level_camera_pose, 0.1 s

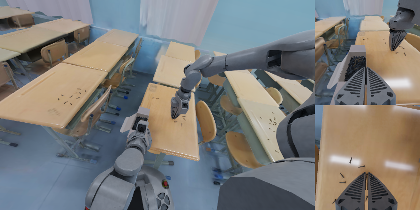R 210 598 476, 0 100 0, -100 0 0, 5. L 23 558 344, 14 60 79, 98 0 -18, 2. Base. Head -18 48. Camera 613, 12 72 69, 99 -17 0
R553649369500600500400500500005 L506639336514560579598500482002 B500500500 E500500

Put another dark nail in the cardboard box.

R553648369500600501400500501000 L506639336514560579598500482000
